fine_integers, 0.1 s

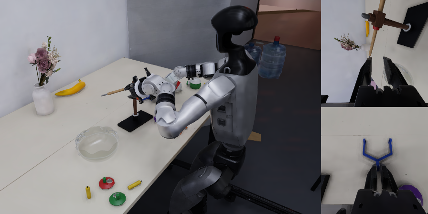R 433 -124 15, 65 1 -76, 1 -100 0, 7. L 347 155 199, 85 -17 -50, -51 -4 -86, 25. Camera -264 889 718, 46 -72 -52, -84 -54 0
43307,-12438,1493,-29361,-141,-10946,665,34685,15537,19941,-15831,16827,-10937,2538

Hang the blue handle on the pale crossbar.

43189,-12373,1573,-29370,-224,-10897,0,34687,15538,19940,-15852,16797,-10932,2632
